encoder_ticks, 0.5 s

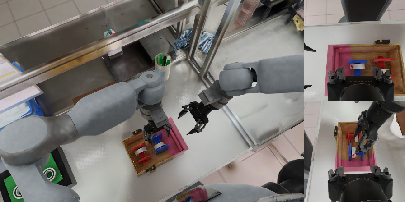R joints 55 28 -115 124 53 -21 -34, 307 -133 168, -1 50 -87, 100 3 0, 70. L joints -19 -73 75 -93 -13 -15 78, 306 -32 119, -35 -1 -94, -2 100 -1, 71. Camera 129 85 988, 37 -17 -91, -42 -91 0
2678,2371,737,3458,2646,1809,1657,70,1831,1221,2906,995,1902,1882,2940,71

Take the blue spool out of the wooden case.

2721,2309,731,3356,2645,1926,1517,75,1852,1207,2948,999,1931,1888,2891,70
